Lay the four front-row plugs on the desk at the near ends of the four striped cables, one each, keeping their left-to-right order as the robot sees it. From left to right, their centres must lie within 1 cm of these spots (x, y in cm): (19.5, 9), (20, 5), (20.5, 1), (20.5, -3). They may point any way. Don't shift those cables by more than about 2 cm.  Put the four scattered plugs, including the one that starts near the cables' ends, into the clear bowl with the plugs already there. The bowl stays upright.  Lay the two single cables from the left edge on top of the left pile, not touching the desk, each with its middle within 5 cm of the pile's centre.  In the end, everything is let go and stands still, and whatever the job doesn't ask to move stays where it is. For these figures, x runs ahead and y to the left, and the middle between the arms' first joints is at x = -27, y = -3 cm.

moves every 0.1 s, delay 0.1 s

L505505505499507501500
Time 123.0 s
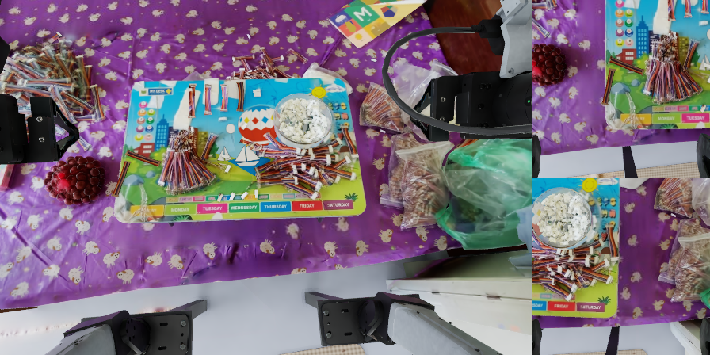C570 R562580301495589546600501508098 L426582292500590544600498504098

L510510510498514503500
L521522521496524504493
L531533531495531505493
L541543541494537506483
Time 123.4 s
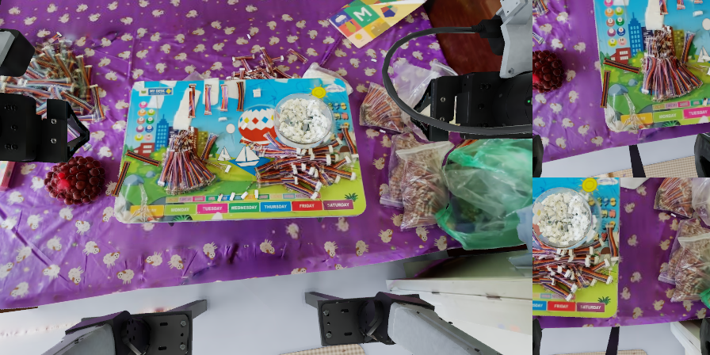C570 R562580301495589546600501508098 L430586296503591540599501490093

L547547548495541507486
L550548552496545507480
L549549553497547507487
L549547553497548507480
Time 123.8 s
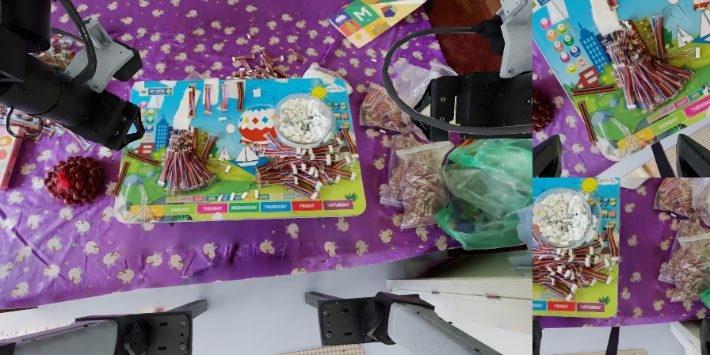C570 R562580301495589546600501508098 L445603309511596527586504450069

L551542554498550506486
L552538553499549505479
L551539548497549505486
L544541538495545505480
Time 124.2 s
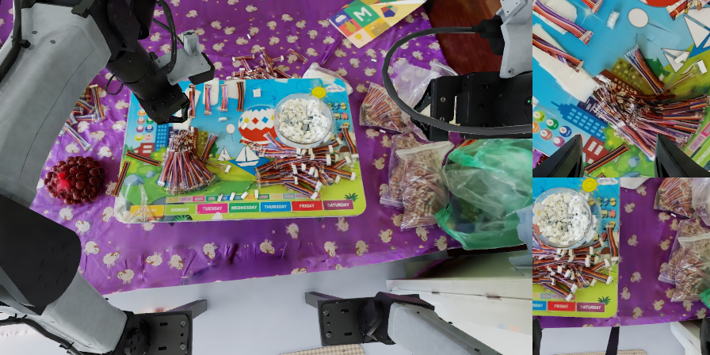C570 R562580301495589546600501508098 L461619328514598515552506415043

L538543529493542505487
L527543514492536505493
L518543506492531505500
L509539497493521503500
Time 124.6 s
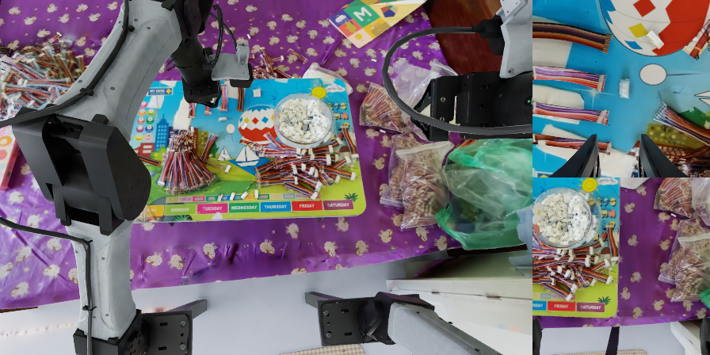C570 R562580301495589546600501508098 L474634342514599508515506401026

L504535496494513502500
L501527495496507501500
L501525495497504501500
L500521494497503501500
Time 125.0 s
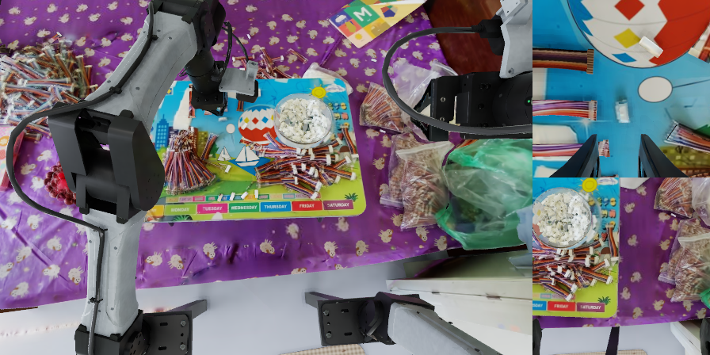C570 R562580301495589546600501508098 L476642342513599503502503400026

L500513496497502500500
L501506497
L501504496
L501504496
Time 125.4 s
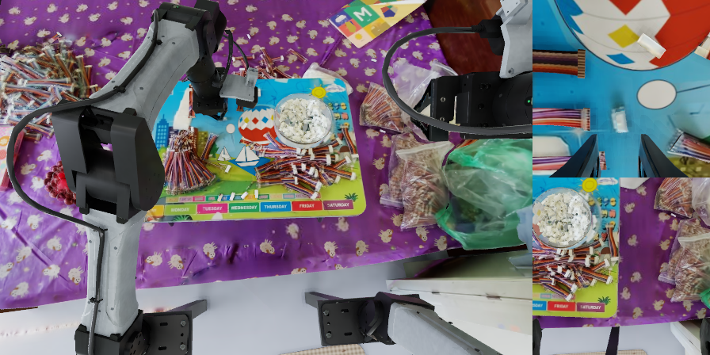C570 R562580301495589546600501508098 L475646342512599502501502400026

L501504495497501500500
L501504495497501500500
L501504495497501500500
L501504495497501500500
L501504495497501500500
L501504495497501500500
L501504495
L501503496
L501501498
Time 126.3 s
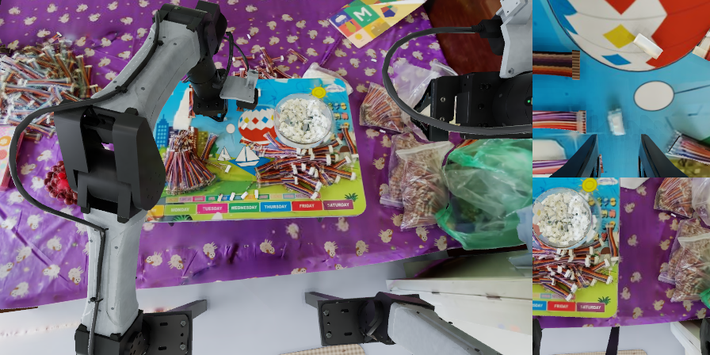C570 R562580301495589546600501508098 L475647341512599501501501400026

hold
hold
hold
hold
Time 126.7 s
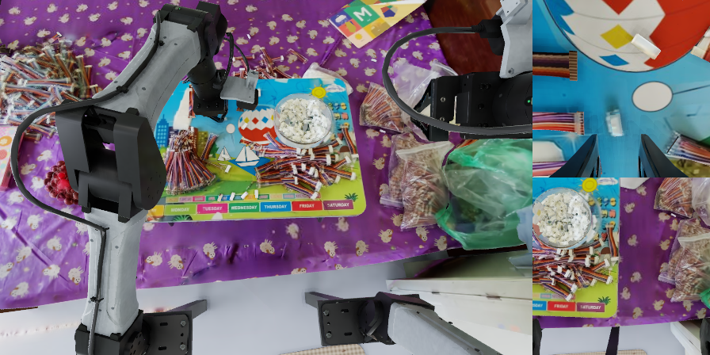C570 R562580301495589546600501508098 L475647341512599500500500400026

L501504500500492498500
L501508501500484496500
L501511501500485496500
L502507502501489496500
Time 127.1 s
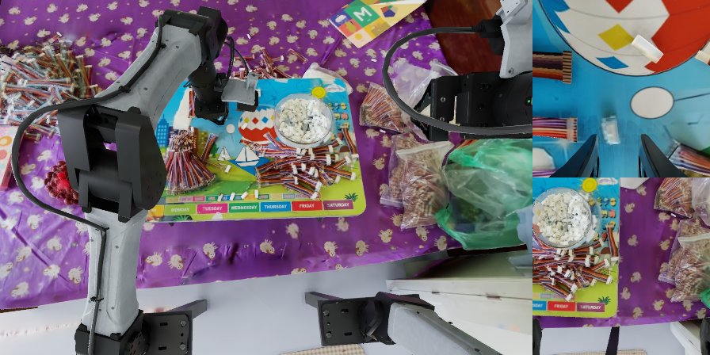C570 R562580301495589546600501508098 L475650340512599499506498400026

L503501505504493497500
L502503503503495497500
L502506503503496497500
L502508503502497498500
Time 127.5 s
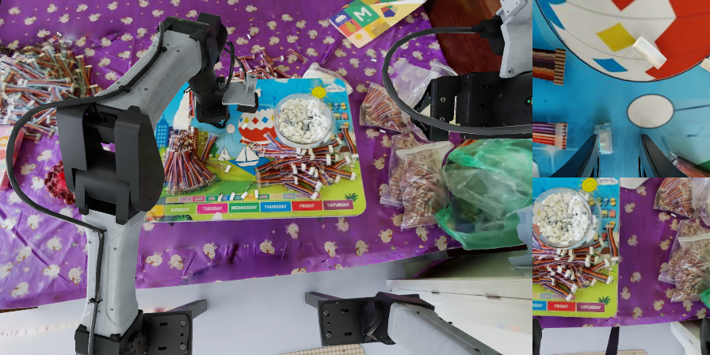C570 R562580301495589546600501508098 L475651340513599499511498401026

L502510502502497498500
L501512502501498498500
L501514502501498498495
L501515501501498498495
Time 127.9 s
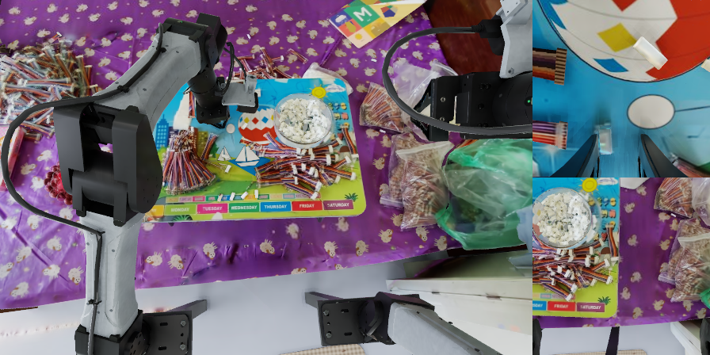C570 R562580301495589546600501508098 L475651340513599501511499401025

L501515500500498498494
L501515499499498498494
L501515500499498498494
L500515500499498499494
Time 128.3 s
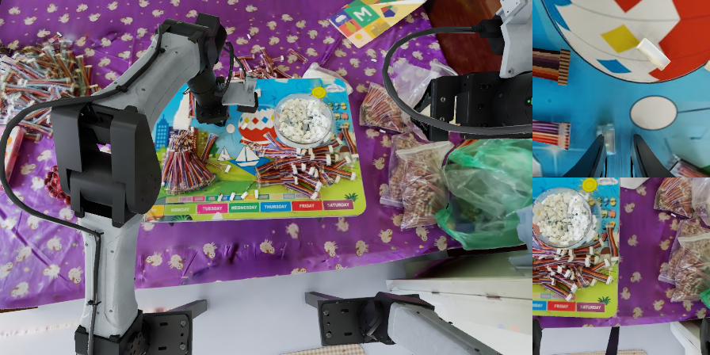C570 R562580301495589546600501508098 L476651340514599502511500401017

L500515500499498499494
L500515500499498499495
L499515500499498499495
L499515499499498500495
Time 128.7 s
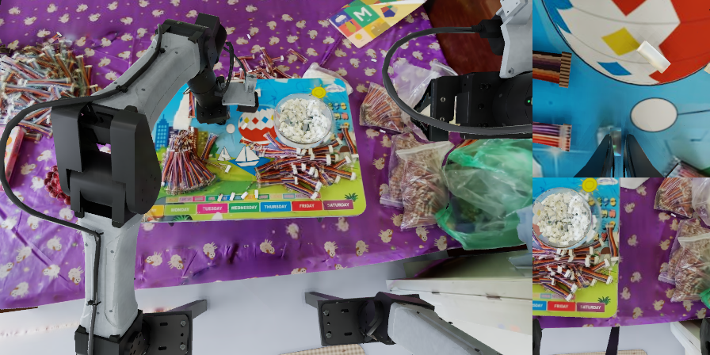C570 R562580301495589546600501508098 L476651340514599502511500401008

L499515499499498500495
L499515499499498500495
L498515499499498500495
L498515499499498500495
L499515499499498500507
L499505499
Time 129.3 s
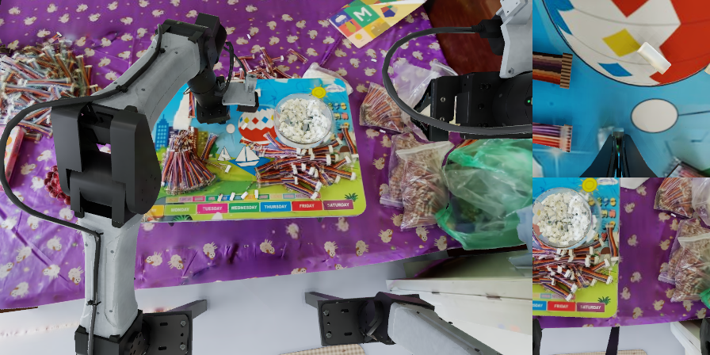C570 R562580301495589546600501508098 L476651340515599502511500401005

L499495499
L501471499502494498500
L505447501505490496500
L528437502508486493500
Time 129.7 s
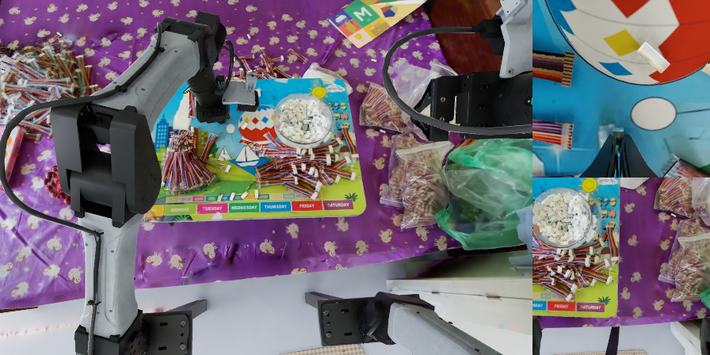C570 R562580301495589546600501508098 L476650340514599502513500401005

L550428503512482491500
L574440503515480489500
L585459502515479488500
L578477505515477488500
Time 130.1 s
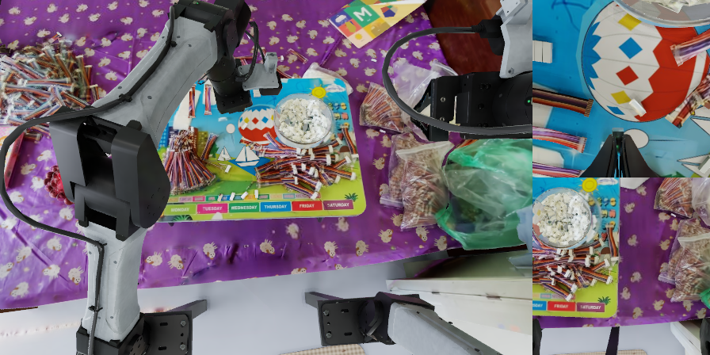C570 R562580301495589546600501508098 L492636340519597512525507403005

L566486512515474489500
L550490515515474490500
L540490520515476490500
L525498519512481492500
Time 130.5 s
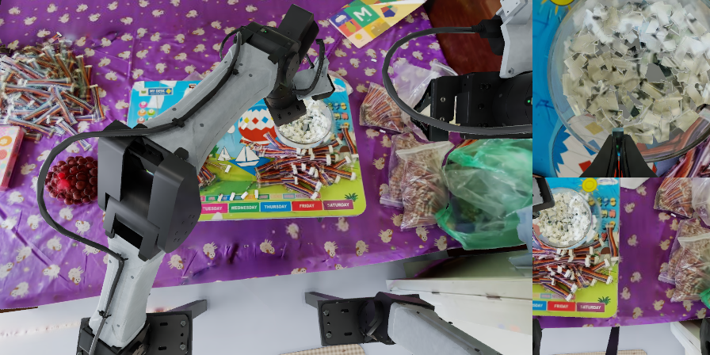C570 R562580301495589546600501508098 L516636337524594524540513409005

L514502518510486494500
L504501516507489496500
L500499514506492497500
L500496512505494497500
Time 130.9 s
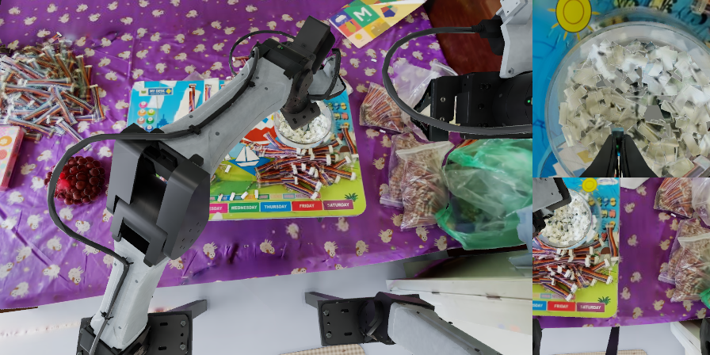C570 R562580301495589546600501508098 L521638339524592532549517415005

L500497510504495498500
L499498508504496498500
L498498508504496499500
L499498508504496499500
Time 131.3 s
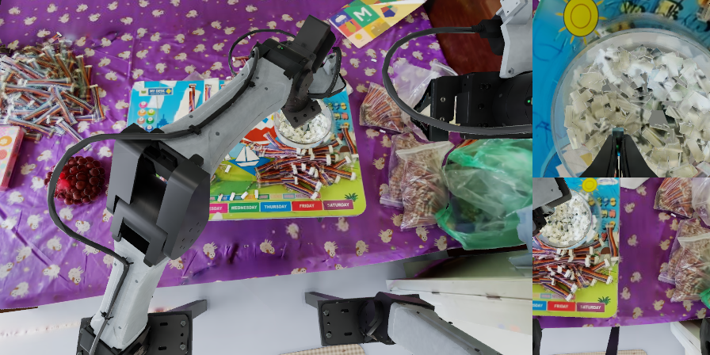C570 R562580301495589546600501508098 L521637340525591533551517415005

L499496508504496499500
L499496508504496498500
L499496508504496498500
L499496508504496498500
L499496507503497499500
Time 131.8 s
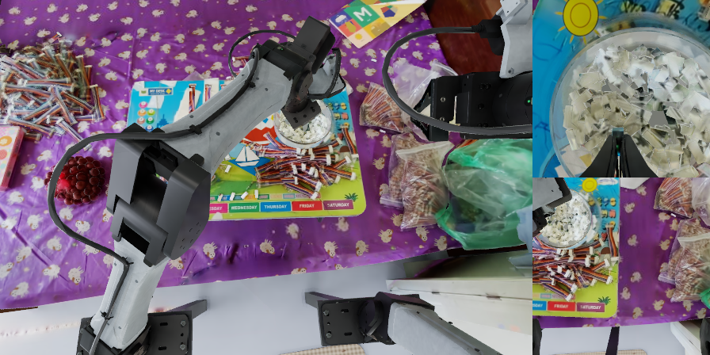C570 R562580301495589546600501508098 L521638340525591533551517416005

L498496507503497499500
L499496507503497499500
L498503509503497499500
L498509511504497499500
L497513512504497499500
L496516513503497499500
L496511512503497499514
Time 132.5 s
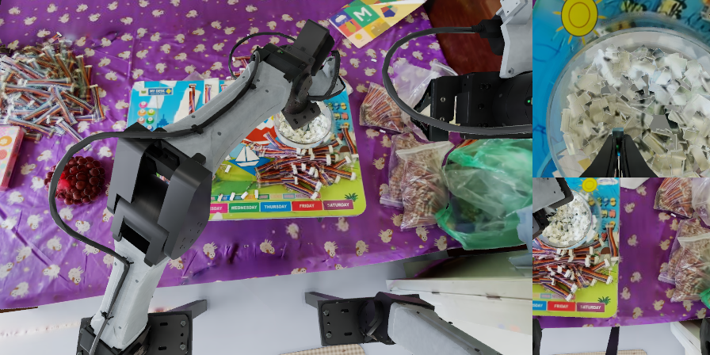C570 R562580301495589546600501508098 L521640340525591534551517416005

L496504512504497499508
L496499511504497499500
L497497510504497499500
L496489510503496499500
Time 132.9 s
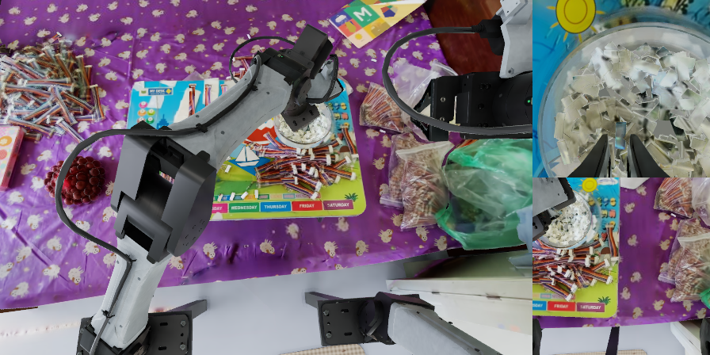C570 R562580301495589546600501508098 L521642341525591533551517416014

L496480510503496499500
L486466507500493500500
L475456504498490500500
L449465497493485501508
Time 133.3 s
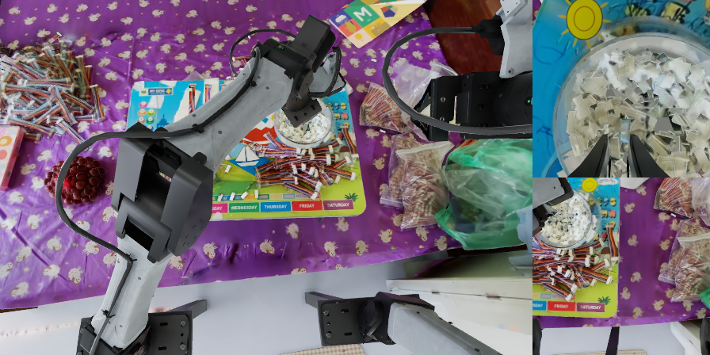C570 R562580301495589546600501508098 L521637341524591534552517416014

L428477490489482502508
L421488485487480503509
L426492485488480502505
L448504488490481500506
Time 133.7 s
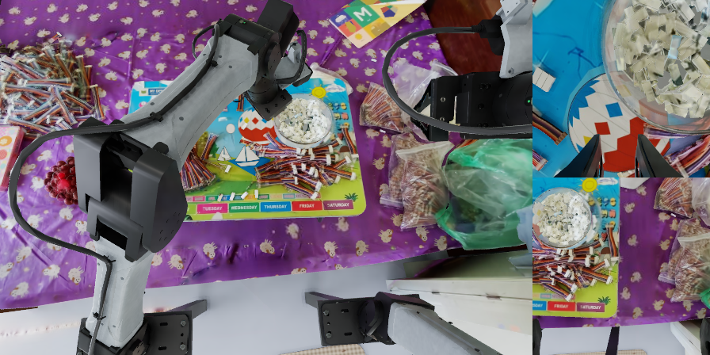C570 R562580301495589546600501508098 L501634339515596524564509424024

L465517489490482500500
L481522493491484500500
L491523498492485500500
L495524500495488500500
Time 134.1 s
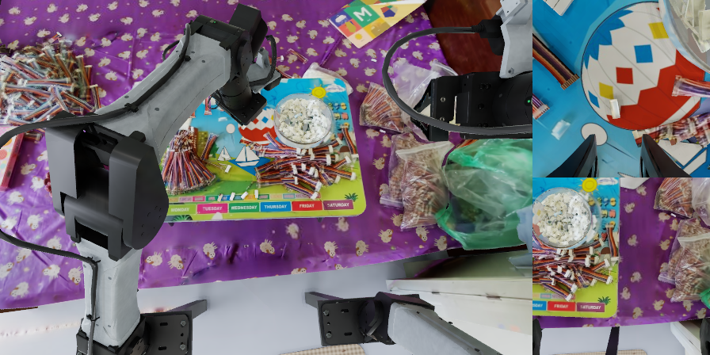C570 R562580301495589546600501508098 L490639335509598515575503434029

L495522502497491500500
L496510503500494499500
L496504505501495499500
L496502505501496499500
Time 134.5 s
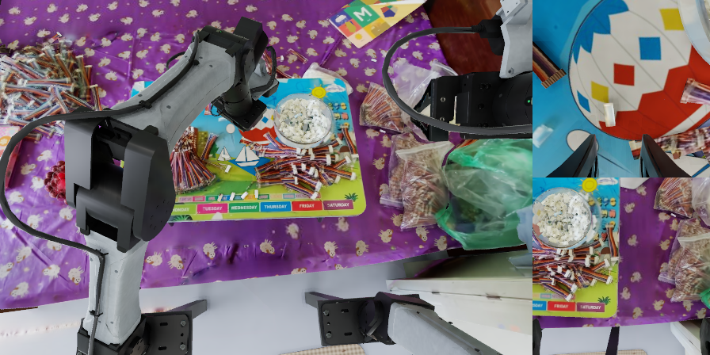C570 R562580301495589546600501508098 L489645334508599510578500438029

L496503504501496499500
L496502504501496499500
L496502504501496499500
L496502504501496499500
L496502504501496499500
L496502504501496499500
L496502504501497500500
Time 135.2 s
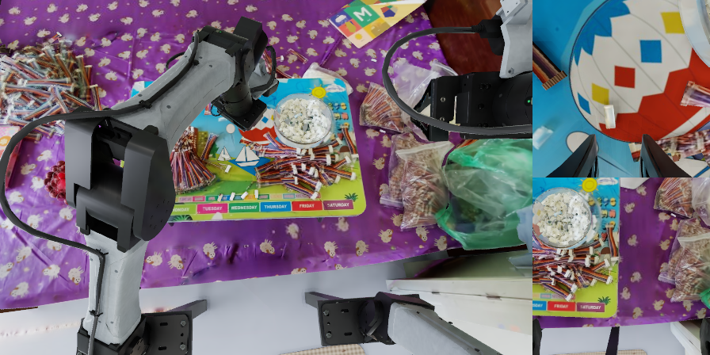C570 R562580301495589546600501508098 L489645335508599510579500439029

L497502502
hold
hold
hold
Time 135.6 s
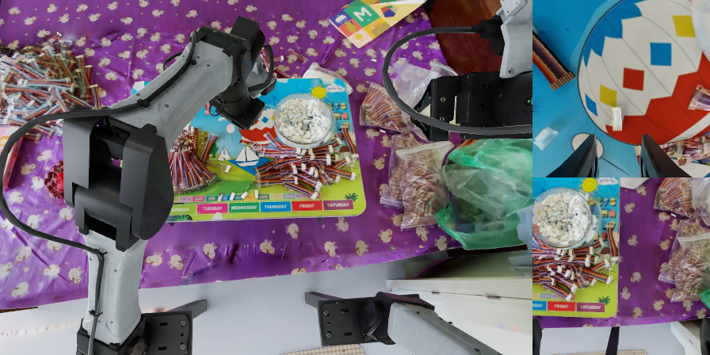C570 R562580301495589546600501508098 L489646336509599511580500440029

hold
hold
hold
hold
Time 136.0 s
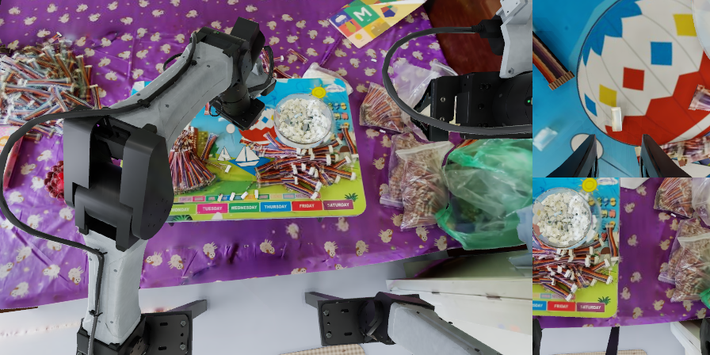C570 R562580301495589546600501508098 L489646335509599511580500441029

hold
L500503503
L502507505
L502511505
L501512504
L501510504
L501509502
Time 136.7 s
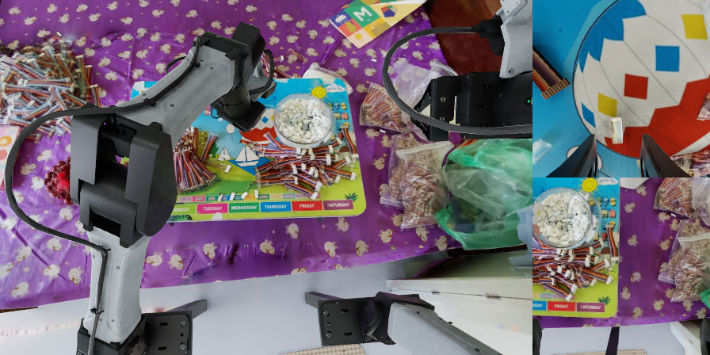C570 R562580301495589546600501508098 L489649336508599510580500441029

L500510501
L500510500
L500509500
L499510500
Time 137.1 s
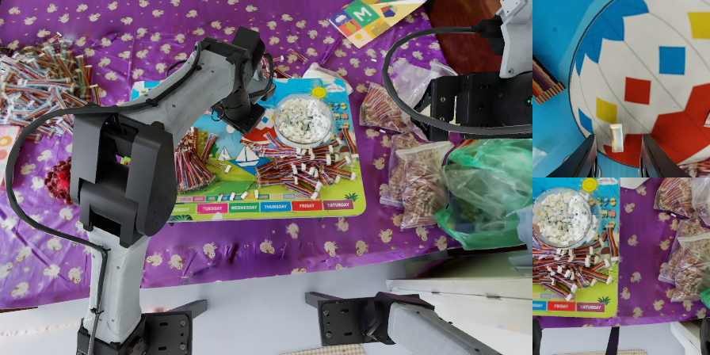C570 R562580301495589546600501508098 L489651336508599511580500441029

L499512499501500500495
L499514499500500500495
L499513498499500500494
L498513498499500501494
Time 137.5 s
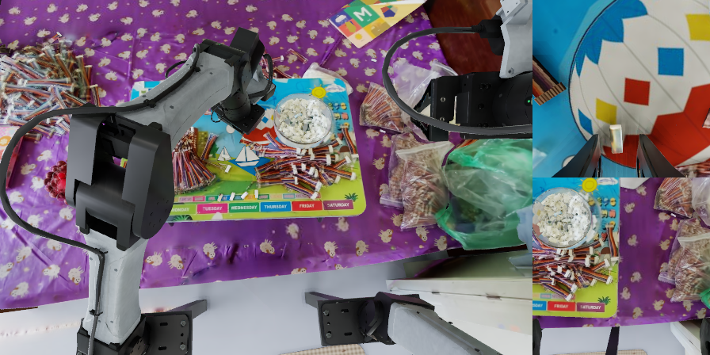C570 R562580301495589546600501508098 L489651336509599513580500441024

L498513498498500501494
L498514497498500501494
L497513497498500501494
L497514496498500501494
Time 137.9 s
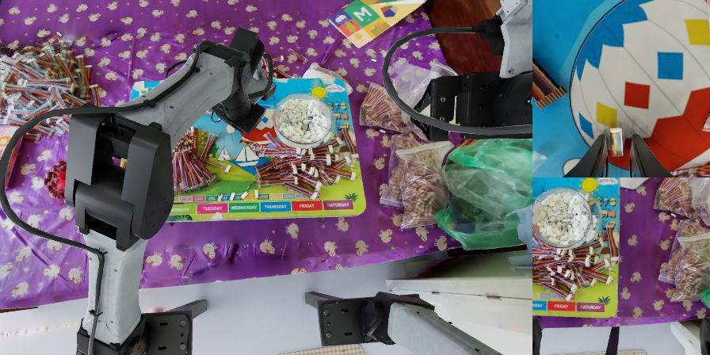C570 R562580301495589546600501508098 L489651336510599514580500441016

L497514496497500502495
L497514495497500502495
L496514495497500502495
L496514495497500502495
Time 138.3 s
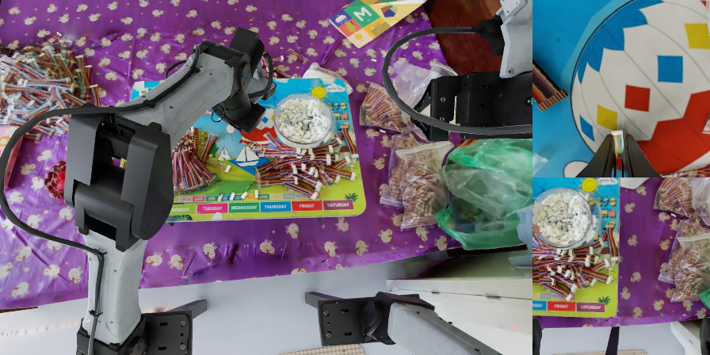C570 R562580301495589546600501508098 L489651337510598515580500441007

L496514494496500502495
L496514494496500502495
L496514494496500502495
L496505494496500502507
L496496494497500502500
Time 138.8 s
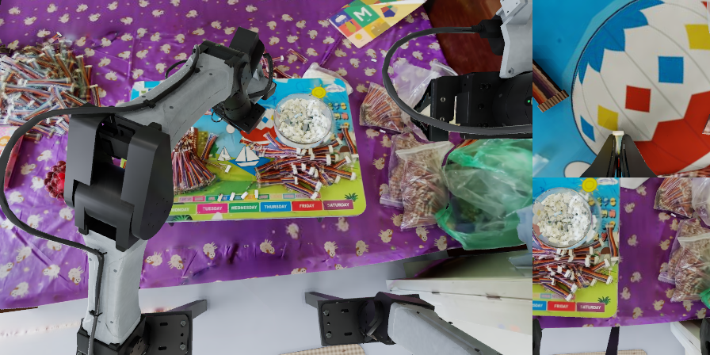C570 R562580301495589546600501508098 L489651337510598515580500441005

L498475495499499500500
L500454496501498498500
L520438500505497494500
L540426506511496491500
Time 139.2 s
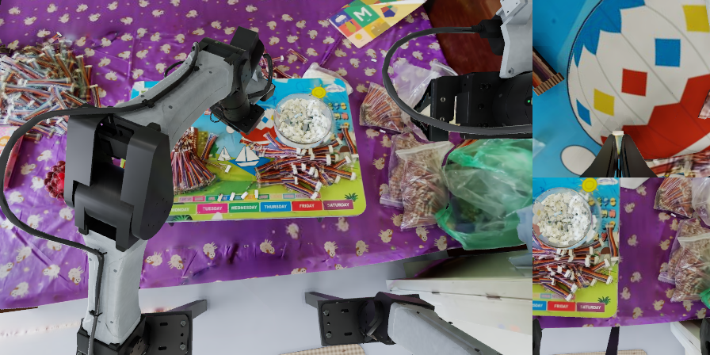C570 R562580301495589546600501508098 L489649335509599511581499442005

L561435508514496489500
L575450505514496488500
L573467503513496488500
L564481507513494488500
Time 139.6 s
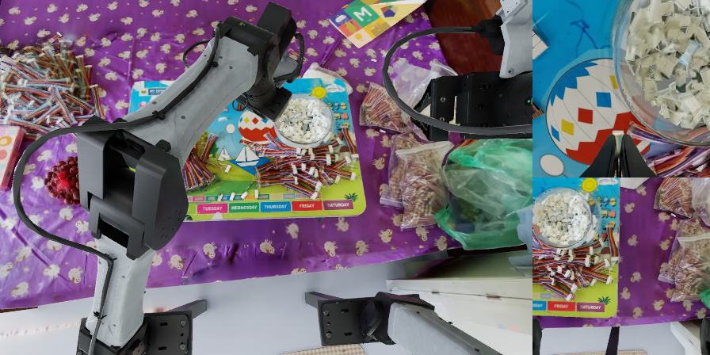C570 R562580301495589546600501508098 L506636337517596522582498443005

L551495511511493490500
L541501515510493491500
L528503514509494493500
L520502513508496494500
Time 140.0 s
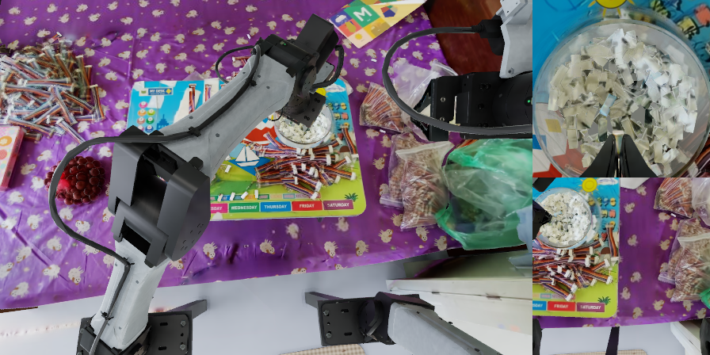C570 R562580301495589546600501508098 L522637336523593529584496446005

L512496510507497495500
L509493509506499497500
L508491507505499497500
L507489506504500498500
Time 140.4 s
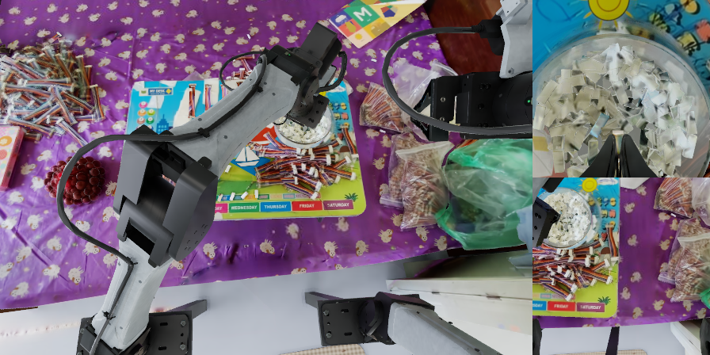C570 R562580301495589546600501508098 L524639338525591532586495449005

L506490505504500498500
L506490505504500498500
L506490505504500498500
L506490505504500498500
L506490504504500498500
L506490504504500498500
L505491504503500499500
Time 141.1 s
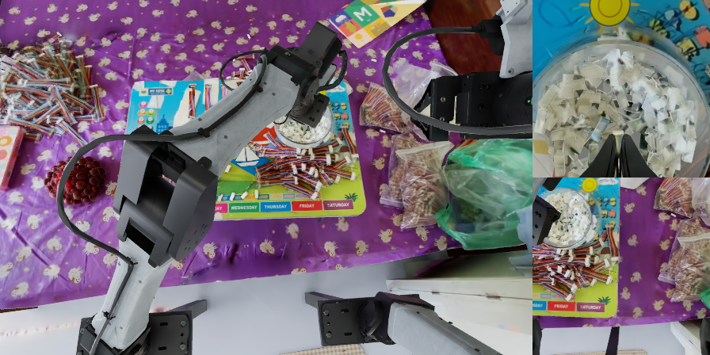C570 R562580301495589546600501508098 L524639339525591534586495449005

L504492503
L504492503
L504492503
L505491503
L504492503
L505492502
L504492502
L504492502
L504492502
L504492502
L506498503
L507505504
L507508504
L506510504
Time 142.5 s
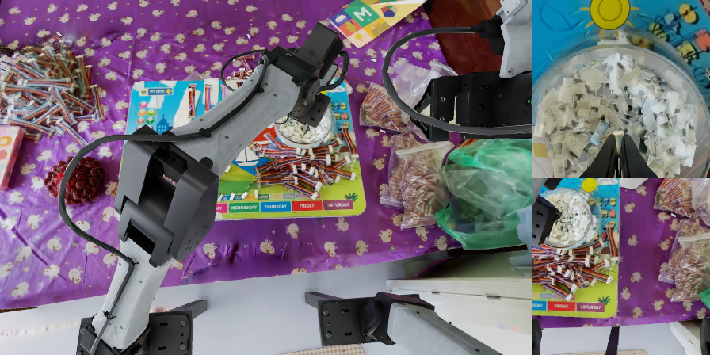C570 R562580301495589546600501508098 L525639339525590535586496449005

L504508503501500499514
L502505502501500499508
L502504501
L501503500
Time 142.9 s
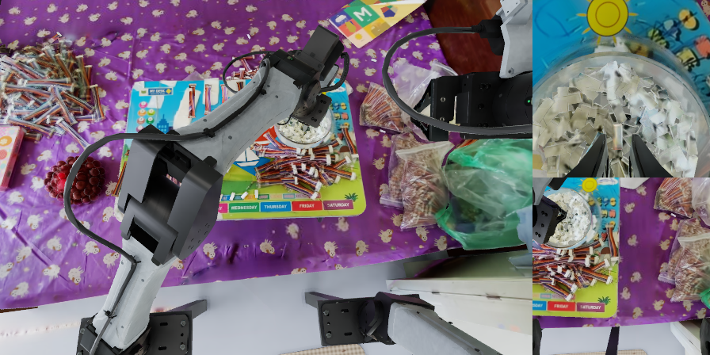C570 R562580301495589546600501508098 L526641340526590536586495449015

L501494500
L501486499
L493471494498500501500
L485457489497500502500
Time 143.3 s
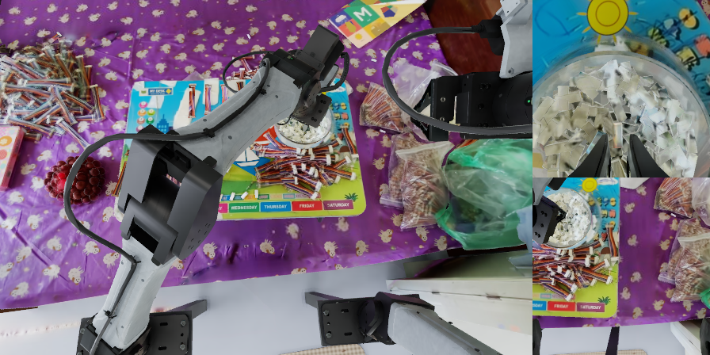C570 R562580301495589546600501508098 L526640340526590535586495449014

L464463475495499504505
L446469461493498505505
L431473453492497505507
L430474456493497504500
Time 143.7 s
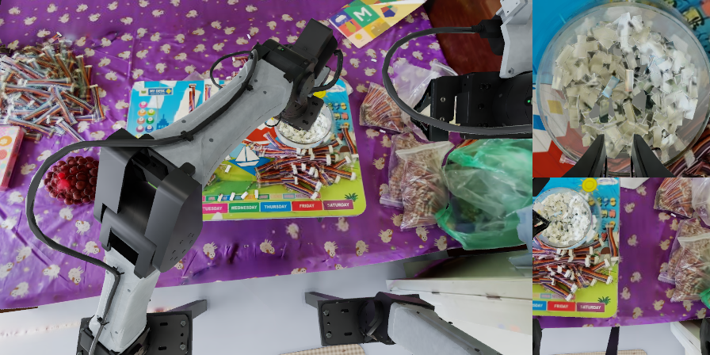C570 R562580301495589546600501508098 L516635331519594528587496452019

L434479459493498505506
L437486457491500506500
L443498458490500506505
L447507459489500506500
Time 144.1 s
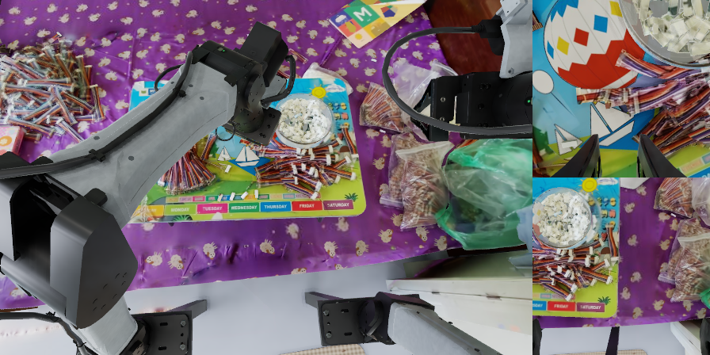C570 R562580301495589546600501508098 L494631319511597521590499457026

L461519468490500505500
L473526477491501505500
L486527486493501504500
L493526494495501503500
